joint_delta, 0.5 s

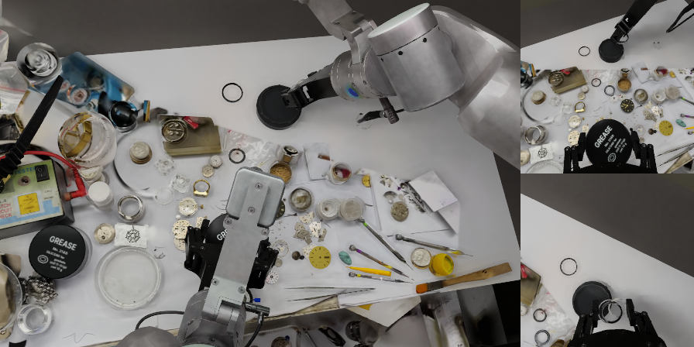R joints 55 22 -58 -63 88 60 -36, 586 -152 48, 38 9 -92, 25 -97 0, 40. L joints -35 36 59 -113 -81 51 43, 421 18 86, 52 -38 -77, -59 -80 0, 64. Camera 351 90 702, 21 -21 -96, -37 -92 12

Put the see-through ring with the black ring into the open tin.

R525483442511551460478494 L500500500500500500500459
